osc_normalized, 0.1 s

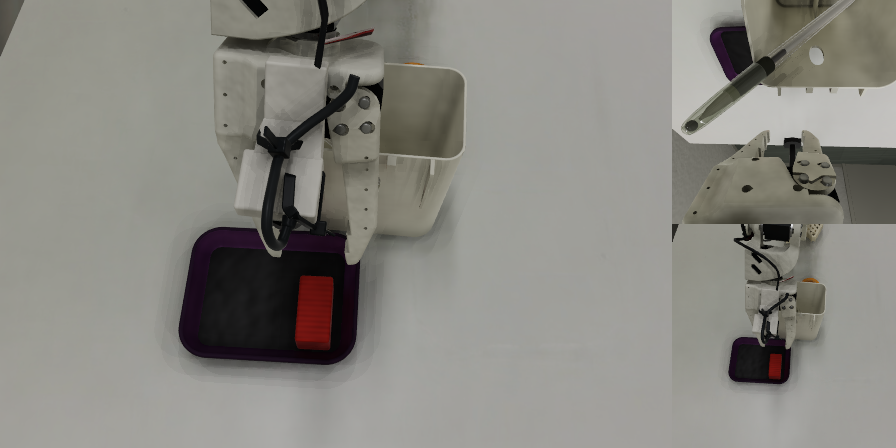R 317 -56 121, 55 -11 -83, 15 99 -3, 29. Camera 434 -44 384, -42 0 -91, 3 100 -2

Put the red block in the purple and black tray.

done
